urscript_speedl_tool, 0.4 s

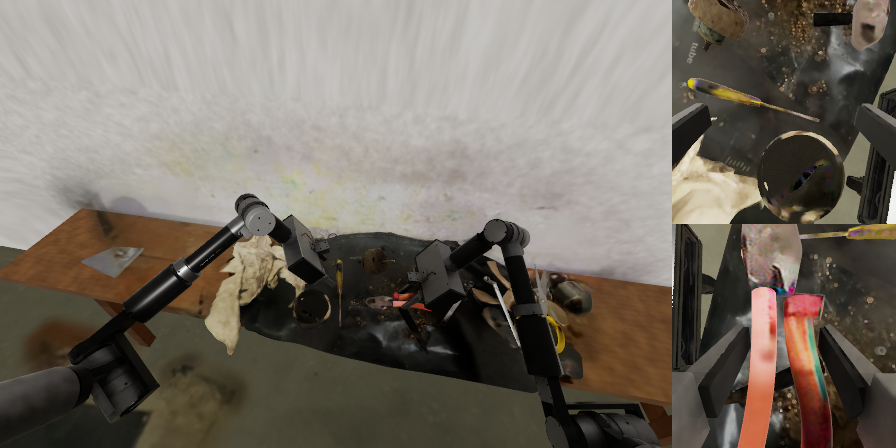R 186 668 432, -50 87 2, 4 0 100, 38. L -21 614 484, 52 85 13, 28 -2 -96, 82. Base. Camera 804, 0 68 73, 100 0 0

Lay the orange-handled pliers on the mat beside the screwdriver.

speedl(in_tool([0.000, 0.000, 0.000, 0.00, 0.00, 0.00]), a=5) # right
rq_move(173) # right
speedl(in_tool([0.169, 0.215, 0.178, -0.37, -0.09, 0.72]), a=5) # left
rq_move(0) # left
set_base([0.000, 0.000, -0.008])
